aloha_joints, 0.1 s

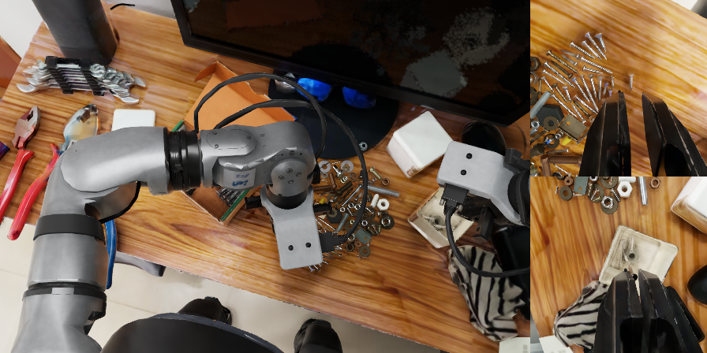R joints -72 -73 54 5 17 35 83, 297 -204 108, 0 26 -97, 99 -14 -3, 5. L joints -86 35 -81 5 -12 0 -79, 217 -7 40, -33 -16 -93, -44 90 0, 12. Camera 110 -4 669, 27 8 -96, 28 -96 0
[-1.507, 0.617, -1.410, 0.089, -0.204, -0.005, -1.375, 0.15, -1.260, -1.271, 0.934, 0.083, 0.293, 0.612, 1.454, 0.06]

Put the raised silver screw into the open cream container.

[-1.515, 0.613, -1.414, 0.101, -0.196, -0.013, -1.383, 0.16, -1.279, -1.270, 0.940, 0.108, 0.271, 0.601, 1.467, 0.00]
